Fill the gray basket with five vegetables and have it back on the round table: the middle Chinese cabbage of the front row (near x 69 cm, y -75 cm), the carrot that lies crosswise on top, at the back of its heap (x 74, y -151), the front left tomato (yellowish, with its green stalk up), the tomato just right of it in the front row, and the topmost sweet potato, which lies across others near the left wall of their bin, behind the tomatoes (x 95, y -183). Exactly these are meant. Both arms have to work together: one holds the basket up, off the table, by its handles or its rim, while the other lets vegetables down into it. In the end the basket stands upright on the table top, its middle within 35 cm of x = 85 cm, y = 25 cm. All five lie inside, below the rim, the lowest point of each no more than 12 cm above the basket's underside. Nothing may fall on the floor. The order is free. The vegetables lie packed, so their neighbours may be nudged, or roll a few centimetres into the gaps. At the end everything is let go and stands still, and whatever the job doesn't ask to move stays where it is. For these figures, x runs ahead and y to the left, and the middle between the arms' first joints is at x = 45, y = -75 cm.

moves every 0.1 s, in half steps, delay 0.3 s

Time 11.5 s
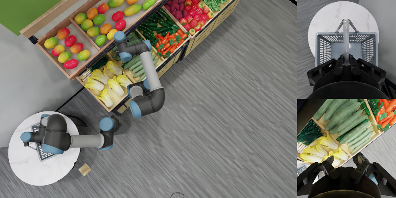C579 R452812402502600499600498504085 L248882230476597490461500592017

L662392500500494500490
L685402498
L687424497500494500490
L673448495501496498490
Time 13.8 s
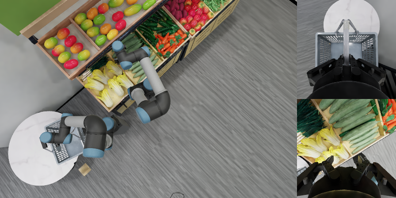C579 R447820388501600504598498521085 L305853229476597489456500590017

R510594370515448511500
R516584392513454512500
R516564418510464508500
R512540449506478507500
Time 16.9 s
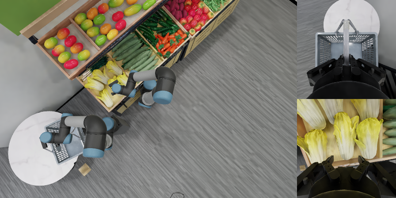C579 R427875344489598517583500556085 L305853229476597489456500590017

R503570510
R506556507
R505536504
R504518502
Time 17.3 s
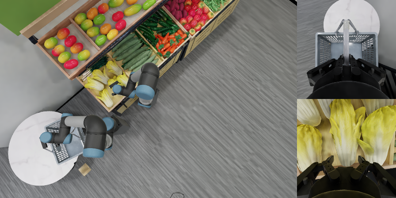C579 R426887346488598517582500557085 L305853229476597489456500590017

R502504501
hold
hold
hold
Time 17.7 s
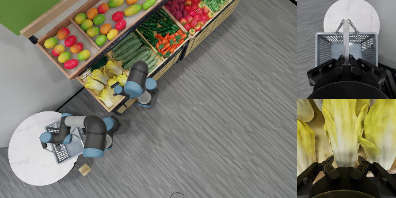C579 R427893347488598517582500558085 L305853229476597489456500590017

hold
R500500500500498500460
R500500500500498500460
R500500500500498500460
R500500500500500500460
R500500500500500500460
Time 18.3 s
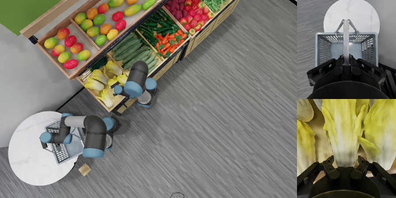C579 R427893347488598517582500558075 L305853229476597489456500590017

R500500500500500500460
R497496501500500500460
R495488502
R488474504
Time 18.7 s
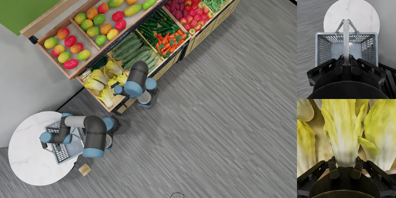C579 R427893347488598517581500558059 L305853229476597489456500590017

R481458503
R476440505
R477426504
R482414501
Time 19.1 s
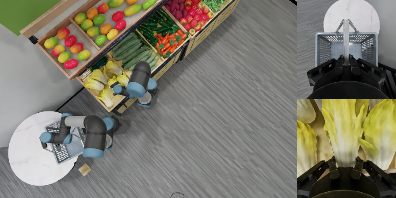C579 R426890347489598517581499558059 L305853229476597489456500590017

R490406498
R499400497
R509398495
R516402492
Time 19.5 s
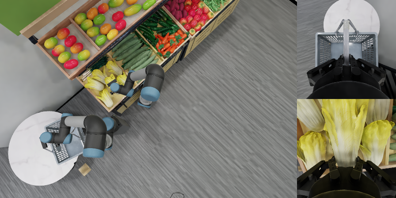C579 R423877347489598517582499558059 L305853229476597489456500590017

R522410489
R523424490
R521442491
R513462495
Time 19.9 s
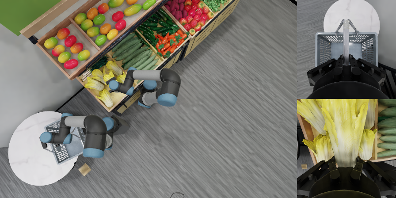C579 R426858346489598517582500558059 L305853229476597489456500590017

R503480497
R498492499
R498496499
R498496499
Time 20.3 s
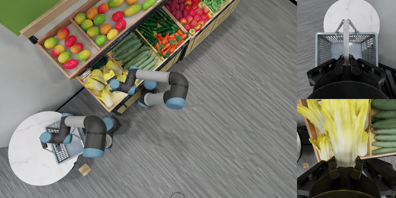C579 R429851345489598517582500558059 L305853229476597489456500590017

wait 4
R498498504
R499500513500504500490
R498500525500506500490
R497500538500512500490
R496500552500514500490
R499500565498518499490
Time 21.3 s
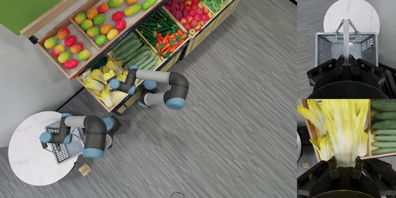C579 R428850346488598517582500557059 L305853229476597489456500590017

R502500579498522499490
R507500587498526499490
R512500598500528500490
R521498606500530500490
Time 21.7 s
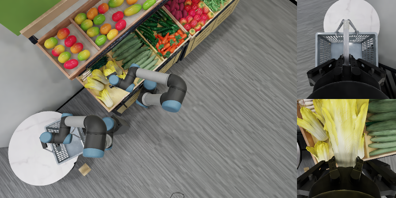C579 R428850357491598518588499548059 L305853229476597489456500590017

R529498614498532499490
R542498619498534499490
R551500623498536499490
R566500624500538500490
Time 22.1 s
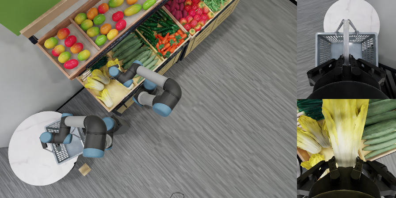C579 R431850373494598519594499533059 L305853229476597489456500590017

R580500621497540501490
R594498619497542501490
R605500612497542501490
R616500606500542500490
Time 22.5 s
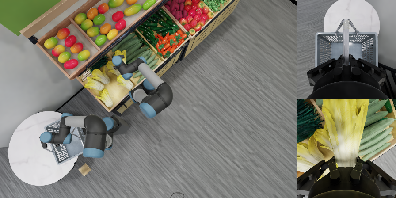C579 R443850398499598519600499508058 L305853229476597489456500590017

R629500596500542500490
R641498584500544500490
R648498572499544502490
R654500557499544502490
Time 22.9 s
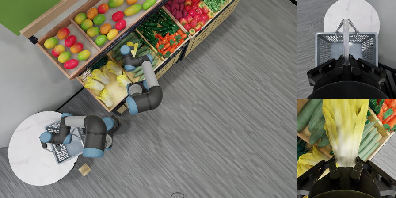C579 R460850415504598518599499485058 L305853229476597489456500590017

R659500544499544502490
R662500527500542500490
R661498514500542500490
R656498499500540500490
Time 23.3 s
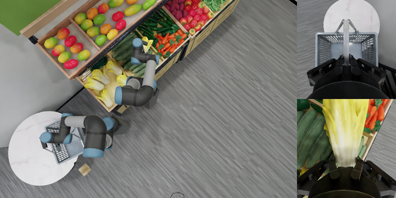C579 R490850428508598515589499455058 L305853229476597489456500590017

R651498486499540502490
R645500473499538502490
R636500463500536500490
R626500457500534500490
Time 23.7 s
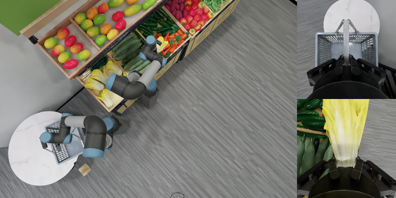C579 R515849429512598513577499436058 L305853229476597489456500590017

R616498450502532501490
R604500447502530501490
R592500445502526501490
R578502448500524500490
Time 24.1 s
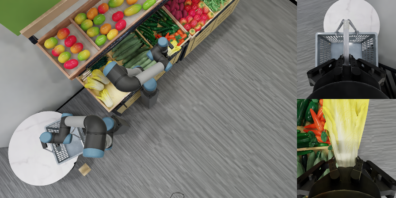C579 R542849422514599510559499419058 L305853229476597489456500590017

R566500449500522500490
R554500457500518500490
R543500464500514500490
R530500474500510500490
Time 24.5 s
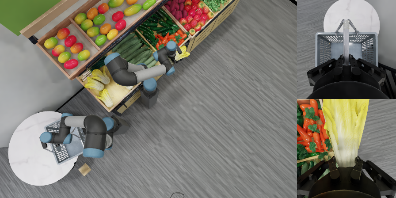C579 R557849412516598508546500411058 L305853229476597489456500590017

R520500482500506500490
R510500491
R503500497
hold
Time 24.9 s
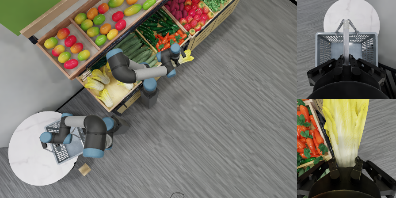C579 R563849407516598507540500408058 L305853229476597489456500590017

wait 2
L500500494500498500490
L506500481500494500490
L513498458500488500490
L524496432500482500490
L535496409500474500490
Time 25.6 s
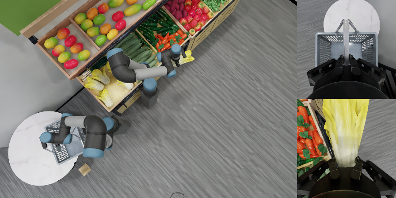C579 R564849407516598506539500408058 L305853229476597489456500590017

L549496391500470500490
L564494375500464500490
L580492362500460500490
L598490352500454500490
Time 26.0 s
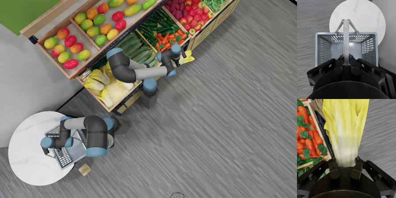C579 R564849407516598507539500408058 L311853214479597486443500582017

L619490348500450500490
L640490348499448502490
L660490354499444502490
L680488362499442502490
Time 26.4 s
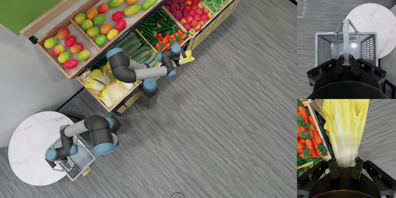C579 R564849407516598507539500408058 L325853192483597481426500567017

L701490375500440500490
L718488391500438500490
L731490411500438500490
L742488433497436501490
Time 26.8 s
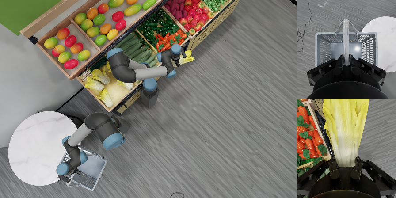C579 R564849407516598507539500408058 L354852166490597477407500538017

L751488458497436501490
L753488483498434499490
L751490510500436500490
L744490533500438500490
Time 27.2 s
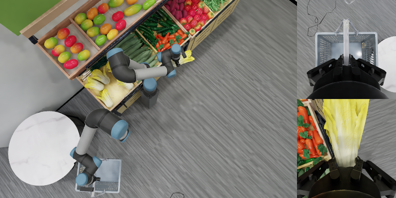C579 R564849407516598507539500408058 L396851151500597475400500500017

L735488555499438502490
L722488576498440499490
L707488591498442499490
L688490605498446499490
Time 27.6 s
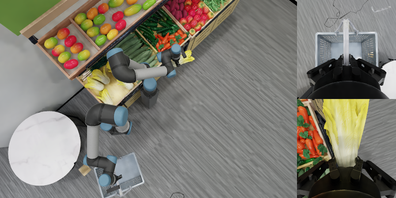C579 R564849407516598507539500408058 L440850154510597477408500461017

L670490613500448500490
L649492617500452500490
L627492617500456500490
L608492611498460499490
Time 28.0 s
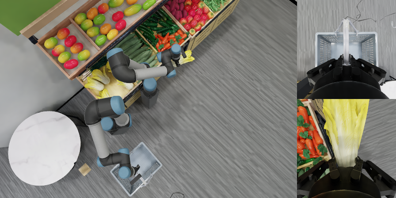C579 R564849407516598507539500408058 L477848170518597482428500431017

L587492603498466499490
L571492590498472499490
L553494576500476500490
L539494557500482500490
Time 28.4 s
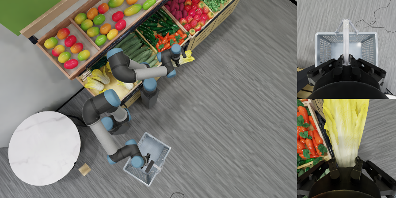C579 R564849407516598507539500408058 L499848191522597487449501414017

L522494535500488500490
L511494515
L505496504
L504496502
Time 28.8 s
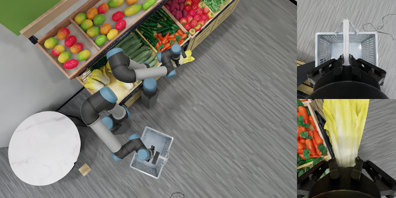C579 R564849407516598507539500408058 L508847203524597491461501408017

L504496502
L502496501
L502496501
L502496501
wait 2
L505496498
L520490493
L541480489500496500490
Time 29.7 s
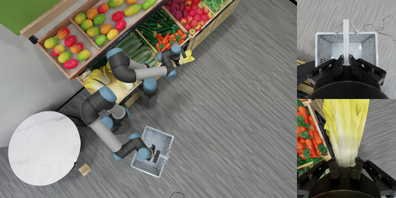C579 R564849407516598507539500408058 L509847205524597491463500407017

L565472484500492500490
L589464483500488500490
L611460483500486500490
L632458489501484503490
L650458497501482503490
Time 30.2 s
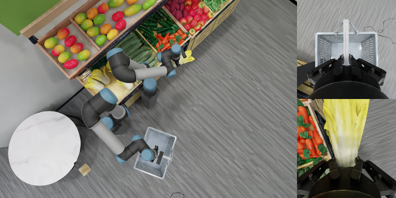C579 R564849407516598507539500408058 L518842202525596491466500406017

L667460508501482503490
L679464522500480500490
L689472539500480500490
L694480558500478500490
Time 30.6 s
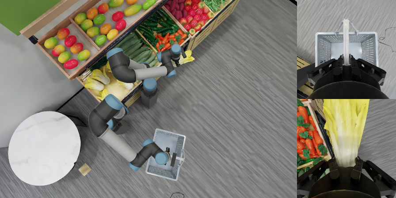C579 R564849407516598507539500408058 L542834201525597494476500403017

L697488579502478501490
L691496598501478503490
L684504615501478503490
L671514631499478502490
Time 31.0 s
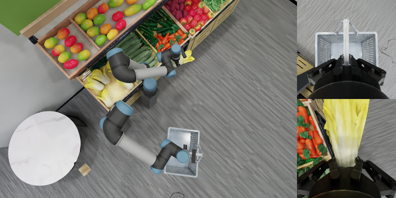C579 R564849407516598507539500408058 L581827210526596497490500400017

L656520642500480500490
L636526647500482500490
L619530648502482501490
L599534644501482503490
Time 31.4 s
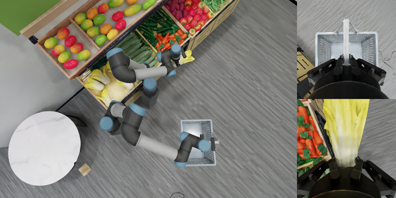C579 R564849407516598507539500408058 L613828233526597501504500400017

L581534635501484503490
L561532620499488502490
L546532599500490500490
L530526575500494500490
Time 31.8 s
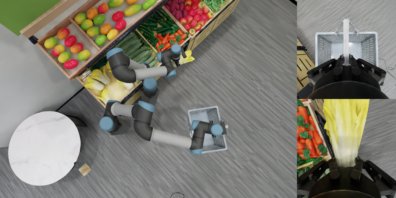C579 R564849407516598507539500408058 L631832256526597504514500401017

L516520545
L507512520
L500508504
L500506500
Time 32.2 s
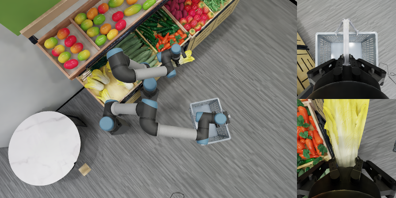C579 R564849407516598507539500408058 L639836274526596505520500402017

L498508499
L500506500
L500506500
hold
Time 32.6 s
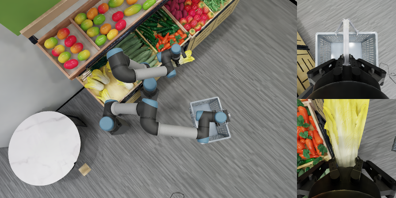C579 R564849407516598507539500408058 L639836274526596505520500402017

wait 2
R514498493500502500490
R549494470496510498490
R598486434492518499490
R644482391486526497490
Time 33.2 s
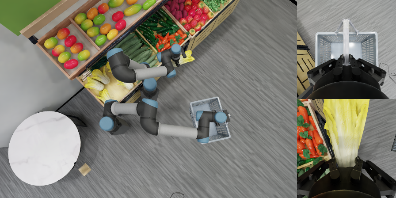C579 R564849407516598507539500408058 L639837274526597505520500402017

R672478344482532497490
R680482297479538498490
R670486254480542502490
R644492222478542506490
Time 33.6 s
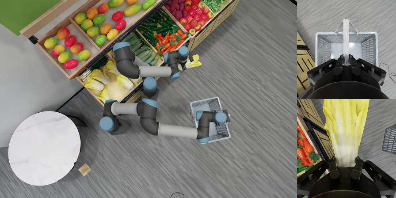C579 R586846389518598497525492404058 L639837274525597505520500402017

R582496315487528505490
R558500312487526505490
R541504301489526506490
R538508243485532509490
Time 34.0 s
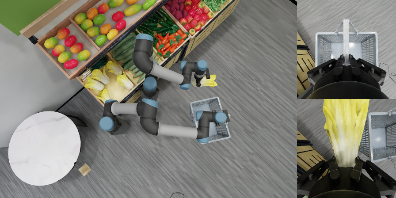C579 R611844350514597482503482402058 L639837274525597505520500402017

R514508298488524508490
R501506371493516506490
R499504444497508503490
R500502485
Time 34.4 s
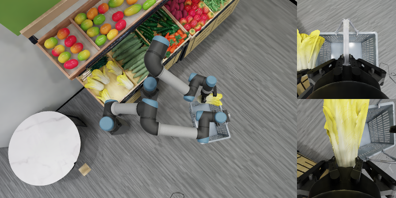C579 R618845313506596473488474404058 L639837274525597505520500402017

hold
hold
hold
hold
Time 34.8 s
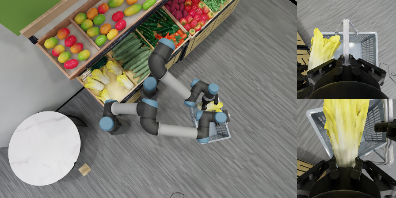C579 R618846302502596471483472406058 L639837274525597505520500402017

R506522492500504500490
R517580475502518501490
R522652457503536503490
R514702450504546506490
R500700459501544507490
R491648475502532505490
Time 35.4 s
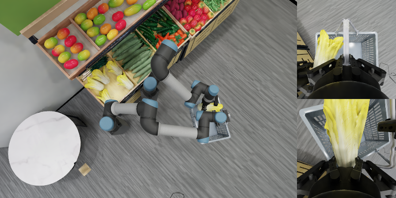C579 R620854299500596471477472407058 L639837274525597505520500402017

R493574491500516504490
R494520498
hold
hold
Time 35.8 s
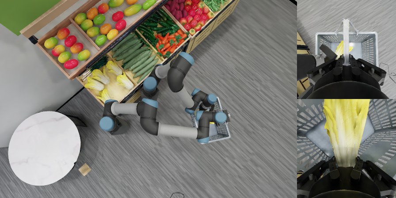C579 R621884292490596474457472414058 L639837274525597505520500402017

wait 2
R512516475497512492490
R535552419489540478490
R551586370481564466490
R542582377482560469490
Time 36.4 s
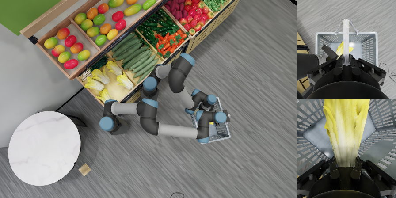C579 R620886292490596474455472415058 L639837274525597505520500402017

R521546433490532483490
R507512479498508495490
hold
hold
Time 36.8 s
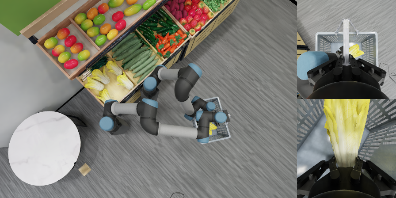C579 R627898273496594467427475436058 L639837274525597505520500402017

hold
hold
R500500500500500500527
R500500500500500500527
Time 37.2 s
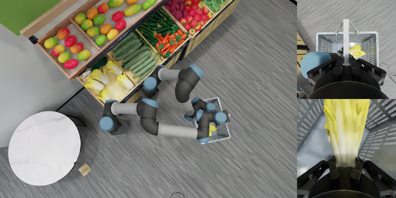C579 R628899272497594467426475438058 L639837274525597505520500402017

R500500500500500500527
R500500500500500500520
R500500500500500500508
hold
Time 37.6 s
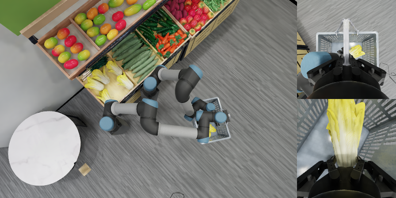C579 R628899272497594467426476438071 L639837274525597505520500402017

hold
R500492504499502497500
R505470515492508493500
R510438532485518483500
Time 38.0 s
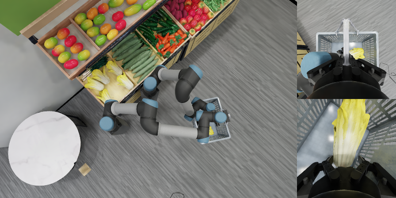C579 R628899272497594467426476438085 L639837274525597505520500402017

R514406551478526474500
R511382567473530465500
R506368580472534458500
R499362586474536453500
R492366588478536448500
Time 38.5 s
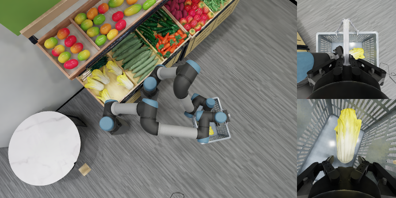C579 R630885279504590456415480452085 L639837274525597505520500402017

R484378582482532449500
R480396574485526453500
R480418559490520461500
R487448538494512474500
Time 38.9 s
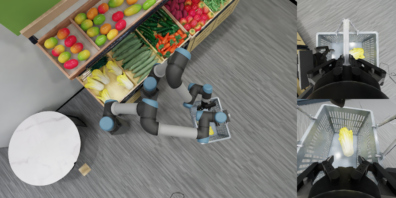C579 R629864292517580442404500471085 L639837274525597505520500402017

R492476519498506488500
R498492506
R498498504
R499496502
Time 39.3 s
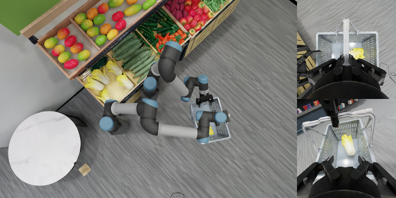C579 R626851302526572435403519482085 L639837274525597505520500402017

R499496502
hold
hold
hold
